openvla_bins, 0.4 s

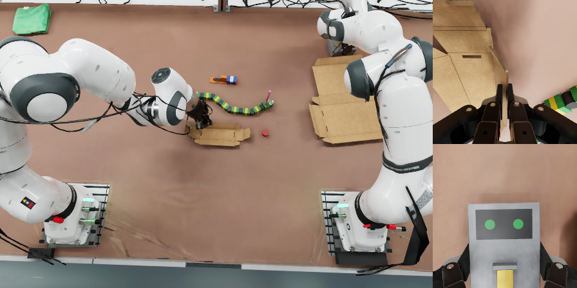R 585 -453 1310, 27 30 91, 16 92 -35, 73. L -31 -91 1163, 40 35 85, 5 -93 36, 8. Camera 1094, -1 -35 -94

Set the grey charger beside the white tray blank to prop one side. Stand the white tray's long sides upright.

128 128 128 128 128 128 97 128 128 128 128 128 127 1
